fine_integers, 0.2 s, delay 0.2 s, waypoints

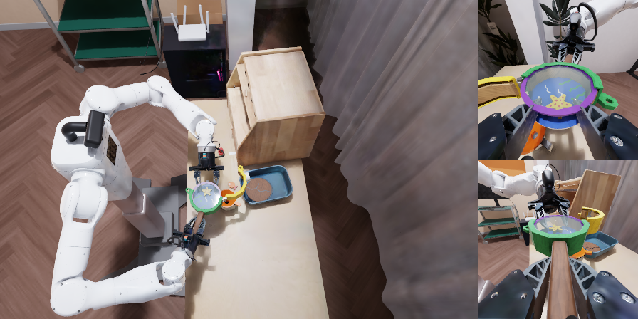R 352 -219 201, 31 88 -36, 94 -33 0, 24. L 389 -84 212, -7 -87 -48, -100 9 -2, 52. Camera 472 -586 1431, 5 46 -89, 100 -9 1
35186,-21914,20093,-17655,-12431,-12066,2386,38884,-8405,21165,14821,-16373,9000,5217

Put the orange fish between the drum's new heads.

35164,-21854,20032,-17739,-12395,-12061,0,38759,-7271,21238,14866,-16364,8942,5420
